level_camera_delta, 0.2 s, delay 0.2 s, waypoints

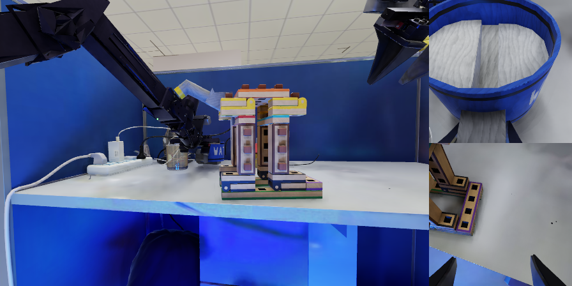R 269 -82 301, -12 66 74, 99 -1 17, 56. L -43 62 687, 29 52 80, 94 0 -34, 30. Camera 124, 0 4 100, 100 1 0

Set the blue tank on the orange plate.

R497493504503499501501 L499490502502500499486
